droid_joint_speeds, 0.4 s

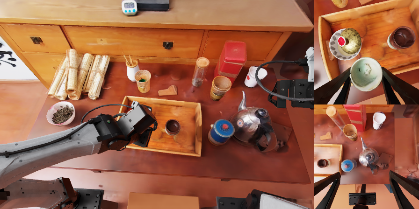R joints -12 76 98 -85 -6 -10, 268 -349 312, 47 0 -88, -1 -100 -1, 98. L joints -52 82 54 -37 -16 -32, 236 81 106, 46 -15 -87, -29 -96 1, 60. Camera -17 -1 709, 53 4 -85, 5 -100 -1

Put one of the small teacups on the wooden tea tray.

[0.00, 0.00, 0.00, 0.00, 0.00, 0.00, 0.00, -0.02, 0.03, -0.04, 0.06, -0.01, -0.02, 0.42]
